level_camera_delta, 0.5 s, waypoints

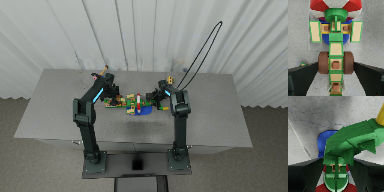R 54 1045 485, -50 86 -3, 4 -2 -100, 44. L -193 956 475, 26 96 1, 4 0 -100, 71. Camera 1137, -1 89 46, 100 1 0

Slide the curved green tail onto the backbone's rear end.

R481500500500500500482 L500500500500500500485
